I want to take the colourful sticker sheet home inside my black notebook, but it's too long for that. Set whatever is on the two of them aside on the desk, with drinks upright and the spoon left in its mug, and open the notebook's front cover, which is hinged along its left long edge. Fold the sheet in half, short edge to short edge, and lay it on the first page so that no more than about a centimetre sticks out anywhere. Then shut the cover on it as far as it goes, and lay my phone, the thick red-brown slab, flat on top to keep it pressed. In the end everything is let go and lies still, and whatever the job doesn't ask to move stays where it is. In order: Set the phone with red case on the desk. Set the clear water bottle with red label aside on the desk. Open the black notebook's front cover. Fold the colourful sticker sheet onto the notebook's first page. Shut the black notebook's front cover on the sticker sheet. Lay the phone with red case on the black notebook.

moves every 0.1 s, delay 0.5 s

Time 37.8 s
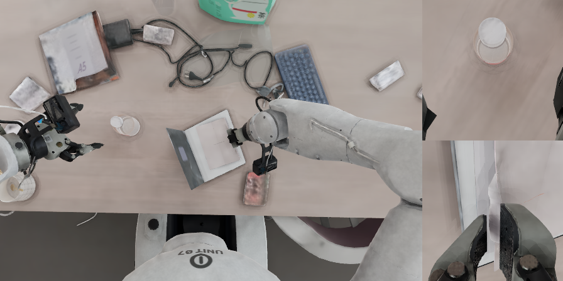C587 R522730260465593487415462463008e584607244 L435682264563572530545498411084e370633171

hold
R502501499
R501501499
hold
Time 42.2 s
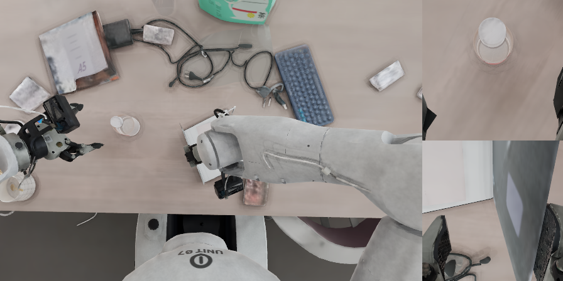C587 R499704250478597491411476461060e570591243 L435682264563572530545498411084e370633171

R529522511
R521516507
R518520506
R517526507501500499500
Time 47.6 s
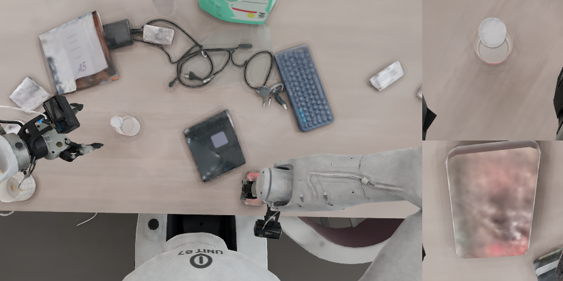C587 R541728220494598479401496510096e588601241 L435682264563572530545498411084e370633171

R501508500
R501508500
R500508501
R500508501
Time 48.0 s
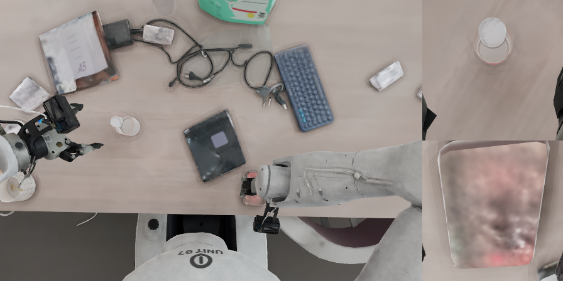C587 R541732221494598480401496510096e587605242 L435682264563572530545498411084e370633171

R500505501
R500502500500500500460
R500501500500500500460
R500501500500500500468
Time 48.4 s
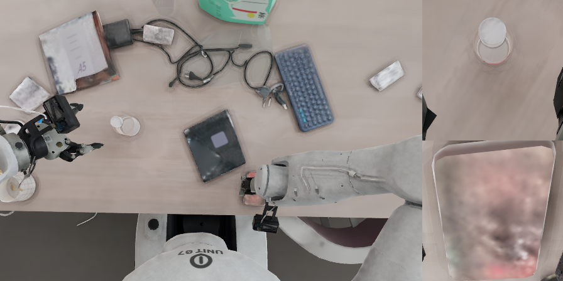C587 R541736221494598480401496510096e586608243 L435682264563572530545498411084e370633171

R500501500500500500481
R500501500500500500481
R500501500500500500481
hold
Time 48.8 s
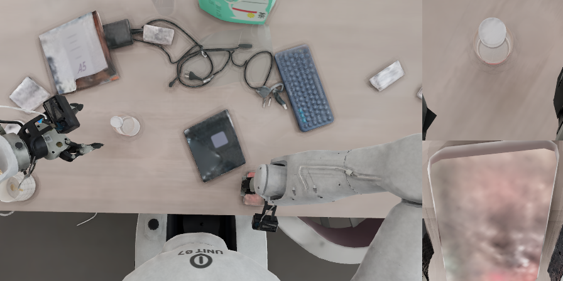C587 R541737221494598480401496510078e586609244 L435682264563572530545498411084e370633171

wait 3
R499484502
R497468504
R485464517500494500490
R476469528501489499490
R472483534502487499490
R473494533502487499490
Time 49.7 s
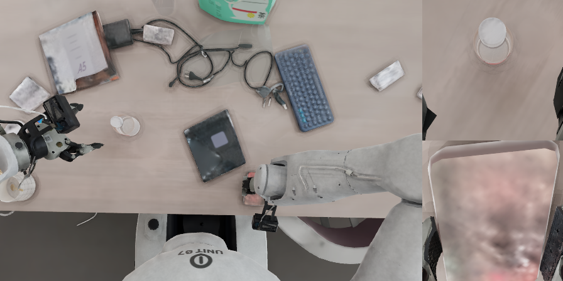C587 R541735221494598480401497511073e585606243 L435682264563572530545498411084e370633171

R477499528501489499490
R476499526501489499490
R475500527501488499490
R476500526501488499490
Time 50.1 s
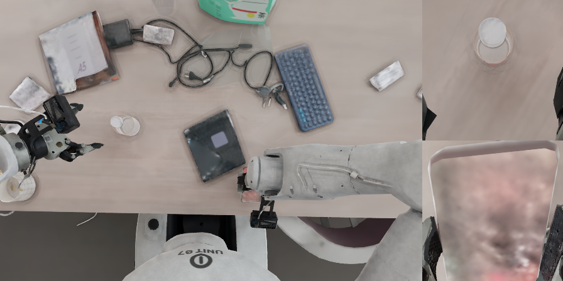C587 R535725227497598478400498501073e582599243 L435682264563572530545498411084e370633171

R476500527500488499490
R476499527500488499490
R477499526501489499490
R485499515501494499490
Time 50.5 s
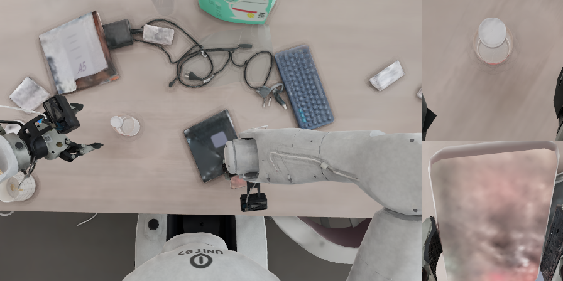C587 R526724238502598480401499484073e569598245 L435682264563572530545498411084e370633171

R490506510501497500490
R491511509500497500490
R492512509
R493509507500498499490
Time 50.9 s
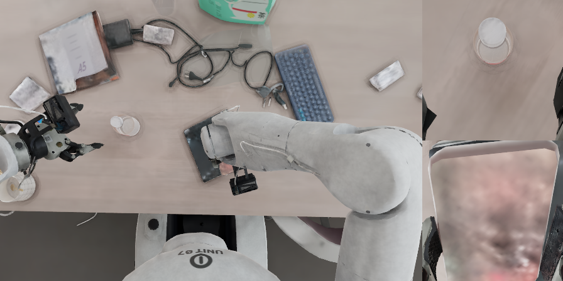C587 R517724248507598480406501467073e557599246 L435682264563572530545498411084e370633171

R495507506
R497504503
R500504501
R500506500
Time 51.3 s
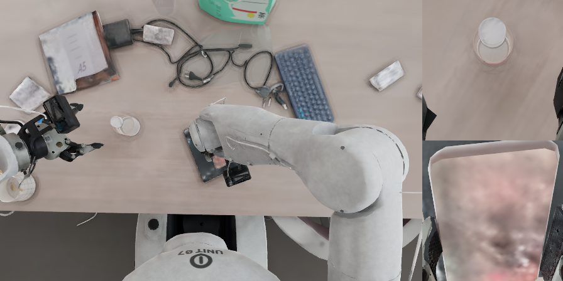C587 R512727253509598482408501462073e551602247 L435682264563572530545498411084e370633171

R500507501e505510502
R499507501e506511502
R498506499
R498504499
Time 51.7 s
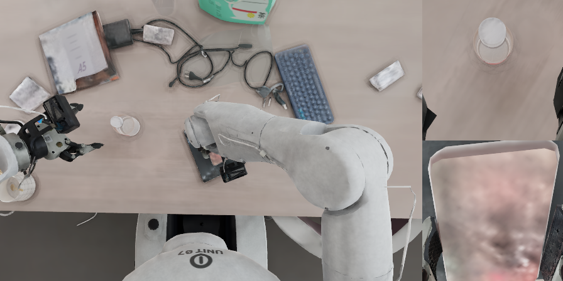C587 R510729255510598482408502460073e548605247 L435682264563572530545498411084e370633171

R500501500500500500525
R500500501500499500525
R500500500500500500520
hold
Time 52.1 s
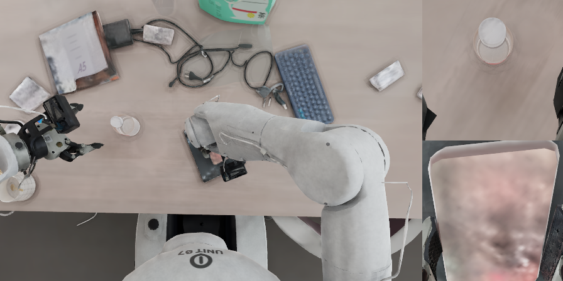C587 R511732255510598482408502460073e549608247 L435682264563572530545498411084e370633171

hold
hold
hold
hold
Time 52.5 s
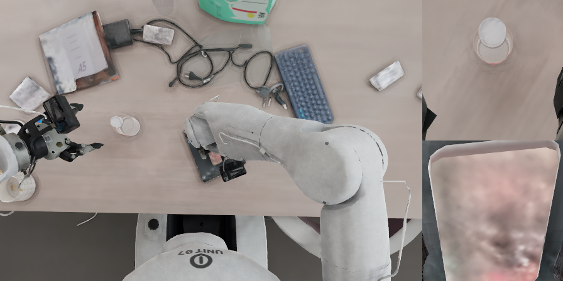C587 R510733255510598482408502460094e549609248 L435682264563572530545498411084e370633171

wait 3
R500483499
R500466499
R502455493
R505453484
R506452478
R506452478
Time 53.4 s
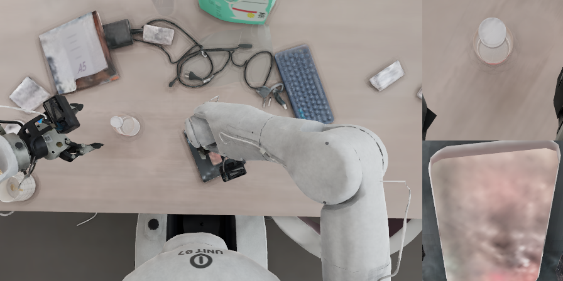C587 R511731254510598481408502460096e551606247 L435682264563572530545498411084e370633171

R504471488
R501490497
hold
hold
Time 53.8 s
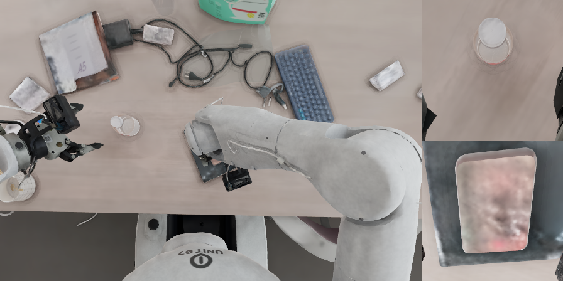C587 R512715249510598481408502461096e555595245 L435682264563572530545498411084e370633171

hold
hold
hold
hold
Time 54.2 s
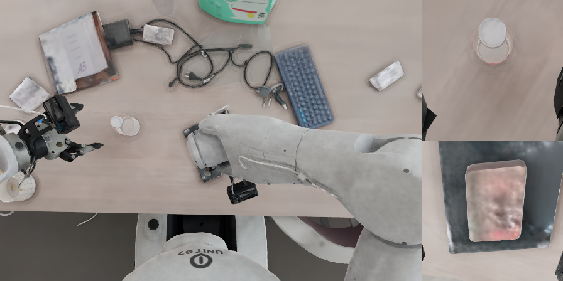C587 R513706244510598481408502460096e559586242 L435682264563572530545498411084e370633171

hold
hold
hold
hold
